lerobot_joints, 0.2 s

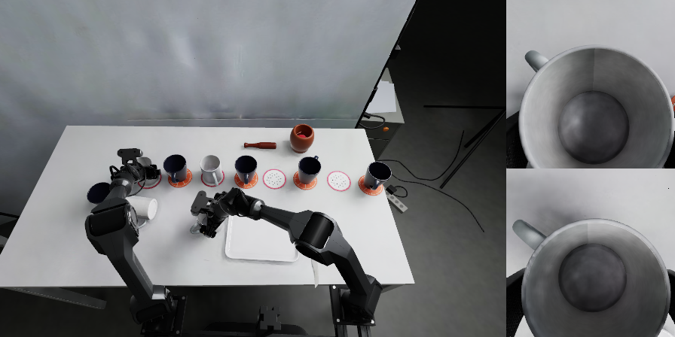R joints 63 127 -98 11 39 -22, 282 161 67, 16 44 -89, 94 -33 0, 99. L joints 22 115 -74 -21 15 30, 494 431 69, 68 3 -73, 3 -100 -1, 80. Camera -94 26 952, 55 -2 -84, -4 -100 0
{"right_j1.pos": 62.6, "right_j2.pos": 126.9, "right_j3.pos": -97.7, "right_j4.pos": 10.9, "right_j5.pos": 39.5, "right_j6.pos": -22.3, "right_grip.pos": 99, "left_j1.pos": 22.1, "left_j2.pos": 114.5, "left_j3.pos": -74.5, "left_j4.pos": -20.6, "left_j5.pos": 15.2, "left_j6.pos": 30.2, "left_grip.pos": 80}

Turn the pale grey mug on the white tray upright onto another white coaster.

{"right_j1.pos": 62.5, "right_j2.pos": 126.8, "right_j3.pos": -97.7, "right_j4.pos": 11.4, "right_j5.pos": 39.4, "right_j6.pos": -22.6, "right_grip.pos": 100, "left_j1.pos": 22.1, "left_j2.pos": 114.5, "left_j3.pos": -74.5, "left_j4.pos": -20.7, "left_j5.pos": 15.2, "left_j6.pos": 30.3, "left_grip.pos": 39}
